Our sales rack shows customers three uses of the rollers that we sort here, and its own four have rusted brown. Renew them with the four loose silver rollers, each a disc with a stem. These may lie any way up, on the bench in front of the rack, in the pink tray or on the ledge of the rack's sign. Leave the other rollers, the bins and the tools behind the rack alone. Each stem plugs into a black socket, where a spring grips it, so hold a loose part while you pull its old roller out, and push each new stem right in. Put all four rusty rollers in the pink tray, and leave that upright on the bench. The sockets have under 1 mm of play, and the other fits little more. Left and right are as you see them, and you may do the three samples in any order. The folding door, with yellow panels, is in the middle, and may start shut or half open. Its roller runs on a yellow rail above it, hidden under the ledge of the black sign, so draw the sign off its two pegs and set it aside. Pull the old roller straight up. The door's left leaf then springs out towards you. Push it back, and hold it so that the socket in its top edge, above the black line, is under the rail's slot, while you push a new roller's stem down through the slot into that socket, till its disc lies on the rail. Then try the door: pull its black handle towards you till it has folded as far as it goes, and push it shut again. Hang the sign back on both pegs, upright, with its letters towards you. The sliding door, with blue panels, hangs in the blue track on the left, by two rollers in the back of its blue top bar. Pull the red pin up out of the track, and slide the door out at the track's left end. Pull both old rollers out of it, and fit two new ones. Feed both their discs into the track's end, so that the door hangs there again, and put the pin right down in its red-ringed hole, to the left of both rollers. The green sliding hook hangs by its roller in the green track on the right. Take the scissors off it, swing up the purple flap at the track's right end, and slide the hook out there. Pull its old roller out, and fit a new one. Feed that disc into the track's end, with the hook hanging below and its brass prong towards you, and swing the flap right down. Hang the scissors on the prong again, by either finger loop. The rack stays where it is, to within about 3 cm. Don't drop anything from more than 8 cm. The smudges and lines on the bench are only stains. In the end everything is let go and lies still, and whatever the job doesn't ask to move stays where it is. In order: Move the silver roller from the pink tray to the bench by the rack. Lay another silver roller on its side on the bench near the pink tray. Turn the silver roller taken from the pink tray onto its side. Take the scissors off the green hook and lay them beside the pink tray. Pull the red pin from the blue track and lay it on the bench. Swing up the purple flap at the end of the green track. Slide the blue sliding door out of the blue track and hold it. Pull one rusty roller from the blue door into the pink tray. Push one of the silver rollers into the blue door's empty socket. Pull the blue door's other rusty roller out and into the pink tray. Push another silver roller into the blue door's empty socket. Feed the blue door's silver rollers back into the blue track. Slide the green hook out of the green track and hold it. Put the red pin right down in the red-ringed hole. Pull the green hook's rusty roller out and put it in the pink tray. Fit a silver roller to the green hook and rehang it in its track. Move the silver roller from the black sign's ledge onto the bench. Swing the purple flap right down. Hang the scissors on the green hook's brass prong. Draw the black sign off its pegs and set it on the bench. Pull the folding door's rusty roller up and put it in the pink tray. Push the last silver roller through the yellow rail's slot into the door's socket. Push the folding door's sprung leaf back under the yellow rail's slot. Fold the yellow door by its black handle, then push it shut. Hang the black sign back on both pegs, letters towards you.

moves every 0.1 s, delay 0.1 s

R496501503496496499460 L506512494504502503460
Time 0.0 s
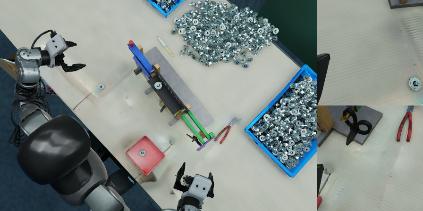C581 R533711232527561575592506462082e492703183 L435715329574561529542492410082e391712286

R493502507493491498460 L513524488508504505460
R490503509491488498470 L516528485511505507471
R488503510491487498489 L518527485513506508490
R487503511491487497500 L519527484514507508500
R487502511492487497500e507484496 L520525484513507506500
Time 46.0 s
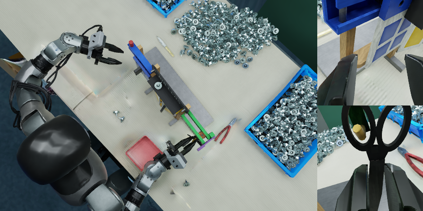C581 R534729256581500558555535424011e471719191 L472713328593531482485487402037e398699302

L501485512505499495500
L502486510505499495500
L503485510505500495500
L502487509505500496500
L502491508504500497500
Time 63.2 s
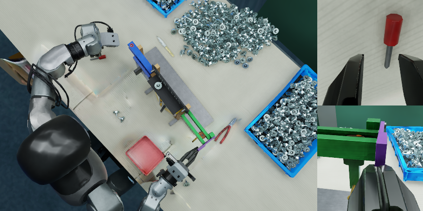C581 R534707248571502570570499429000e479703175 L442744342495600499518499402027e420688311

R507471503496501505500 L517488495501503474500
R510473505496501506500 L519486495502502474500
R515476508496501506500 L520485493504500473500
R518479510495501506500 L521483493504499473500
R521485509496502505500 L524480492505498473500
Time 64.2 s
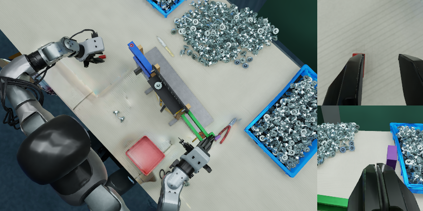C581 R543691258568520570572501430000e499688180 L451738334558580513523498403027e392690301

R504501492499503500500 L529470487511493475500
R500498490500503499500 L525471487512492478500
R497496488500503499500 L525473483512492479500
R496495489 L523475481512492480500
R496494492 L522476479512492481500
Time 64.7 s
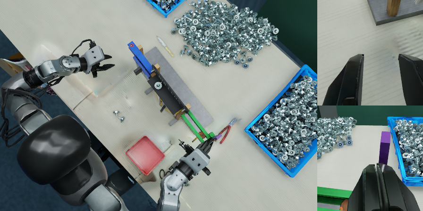C581 R542693255569522569570501429000e498688179 L461730328577557530535503406027e388700293

R498493494 L522477478512491482500
R501493496 L522478475511492482500
R502494497 L521478474511492482500
R503495497 L520477476510493483500
R503496497 L517479478508494485500
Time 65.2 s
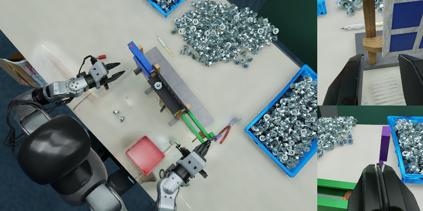C581 R540692253569522569571500429000e497688178 L473720318583524550550507414027e390713284

R504496497 L513483480506496488500
R504496498 L507490486503498493500
R504497498 L505491489502498494500
R504497498 L505490490502498494500
R504497498 L505490490501498493500
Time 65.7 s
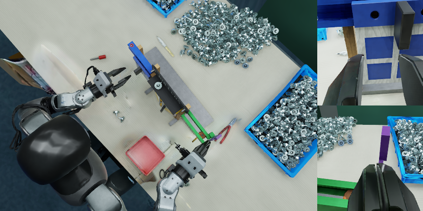C581 R540692253569522569571501429000e496688177 L477715313582510556556506417027e395718280

R504497498 L504491490501498494500
R504497498 L502493492500499495500
R504497498 L502494492500499495500e501500500
R504497498 L502494493500499495500
R504497498 L502495493500499496500
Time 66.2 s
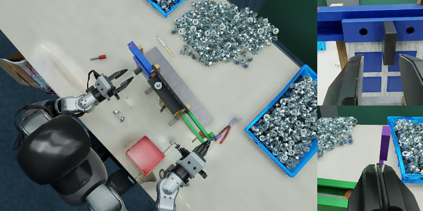C581 R540692253569522569571500429000e496688177 L479711311582502558558504418027e397720279

R504497498 L501497494500499497500
R504497499 L500498495
R502498499 L499499496
R501498500 L499500497
L499500497
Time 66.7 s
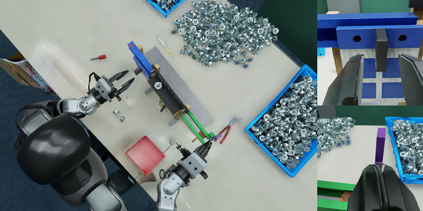C581 R540692253570521568570500428000e496688177 L480710310581500559558504419027e398720279

L499500497
L498500498
L498500498
L498501498
L498500498
L498500498
L498500498
L498500498
L498500498
L498500498
L499500498
L499500498
L499500498
L499500498
L499500498
L499500498
L499500498
L499499498
L499499498
hold
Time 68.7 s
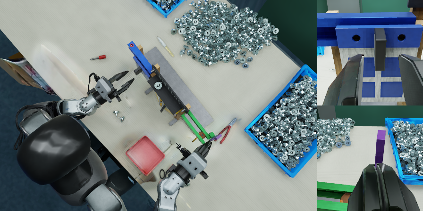C581 R540691253570521568570500428000e496688178 L480710310581500559559503419027e398720279

hold
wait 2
L506500505
L511500509
L512503511499500500500
L507505507
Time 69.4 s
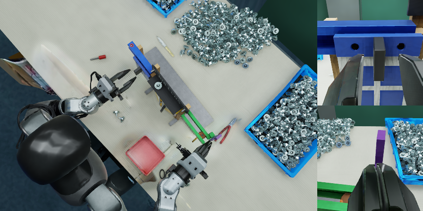C581 R540691253570521568570500428000e496688178 L482709311581498558559503419027e400721280

L506504507
L506502506
L506503507
L506503506
L506503506499499500500
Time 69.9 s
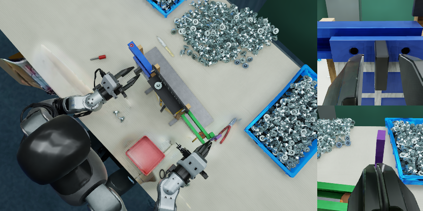C581 R540691253570521568570500428000e496688178 L485710314581499558559502419027e403722282

L506502506
L505502506
L504501504
L502502502
L501502502
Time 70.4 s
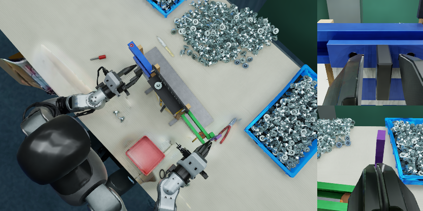C581 R540691253570521568570500428000e496688178 L487710315581499559559502419027e405722282

L501501501499500500473
L501501501499500500473
L501500501500500500487
L501501501500501500491
L501501501500501500491
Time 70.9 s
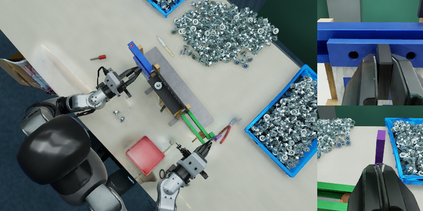C581 R540691253570521568570500428000e496688177 L487710315581499559559501419010e405722282

L501501501500500500491
hold
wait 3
R488505505498493500538 L497500507
R476511511497485500538 L493500512
R467514515496479499527 L486499521
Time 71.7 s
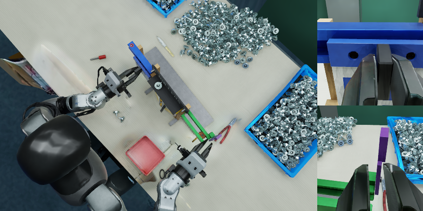C581 R538693254567523571573500431020e496688177 L487711315581498558558501419010e405722282

R466513515496478499508 L481500529
R466514515496478499500 L479500530
R466515515496478500500 L478500530
R466517515495479500500 L477500532
R466517514495479500500 L478500531
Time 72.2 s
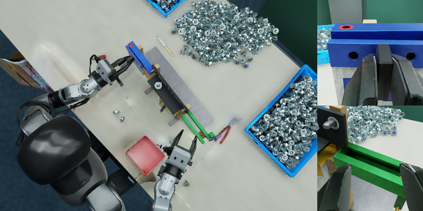C581 R523699261538527588592496461037e495689176 L479710327582498558558502418010e398718284

R466516515495478500500 L477500531
R467516515496478500500 L476500532
R469517514495478501500 L476501532
R470518513495478501500 L476501532e496496501
R470518512495478501500 L480501525e498498501
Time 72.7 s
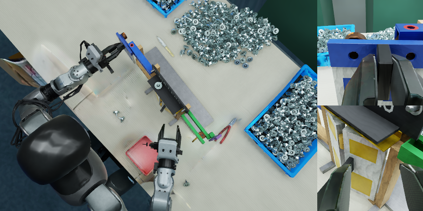C581 R511704267511532594599494490037e497689179 L471710338582498557557501418010e394715286

R470518512495478501500 L485501519
R470519512494479501500 L489497509499508502491
R470519511493479502500 L488494507500515503491
R470521510493479502500 L488493502501519504491
R471521510493479502500 L489493498501520504491
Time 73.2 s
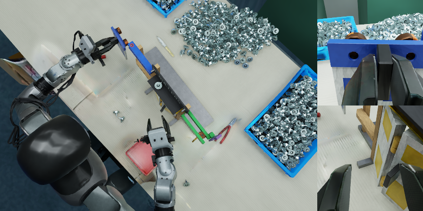C581 R499709274480538591597494524037e503691186 L466713343588504548548503412010e392711287

R473519509493480501500 L492493491501521505491
R475519508493481501500 L493493487501521505491
R478517506494483501500 L496494480501521505491
R481514505494485501500 L498495476502520505491
R485511503495489501500 L502495470502520505491
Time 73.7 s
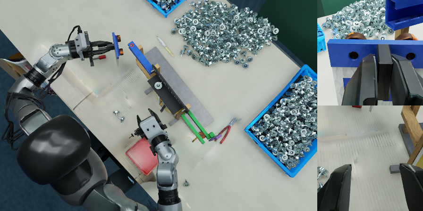C581 R489715278456543578586498550037e508694196 L463713336598514516515506401010e389705291

R488509502496491500500 L504496466502520505491
R490507501498493500500 L506497461502521505491
R492504502499494500500 L507499459501521506491
R493502501500496501500 L505498472501514504491e501498502
R494500501500497500500 L506499472501514504491e502500502
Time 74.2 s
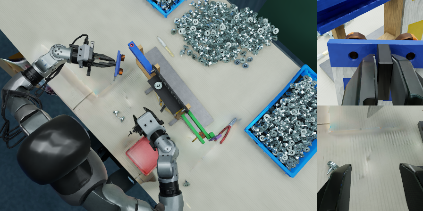C581 R485718280447547571581501559037e509695201 L466714318596524483481507402010e388701293

R495499501500497500500 L507499469502516504491
R495499501 L506498474502514504491
R496500501 L506501472501515504491
R496500500 L507502467501517505491
R496499500 L505501475501513503491
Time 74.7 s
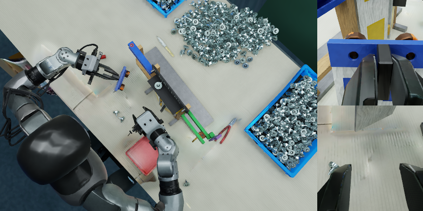C581 R485718280447547570580501560037e509695202 L468715307589529465461506408010e389700295

R496499500 L505502474500514504491
R496499500 L506502473500516504491
R496499500 L504501478500513503491
R496499500 L502504481500512504491
R496499500 L503503483501512503491
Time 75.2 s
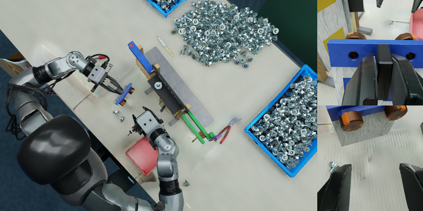C581 R485718280446547570580501560037e509696202 L471716295577533446441504419010e393700298

R497500500 L504501483501513503491
L502502487500509502491
L501502490499507502491
L501501492500506501491
L502499494500506501491
